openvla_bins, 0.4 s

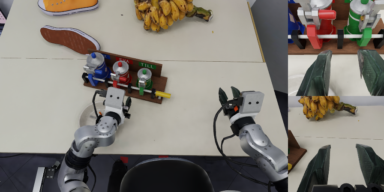R 257 -18 566, -13 -79 60, 99 -8 10, 35. L -69 4 630, 22 -56 80, 97 23 -10, 33. Camera 678, 0 -39 -92

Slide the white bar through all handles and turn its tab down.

138 132 125 132 133 134 111 128 128 128 128 128 128 107
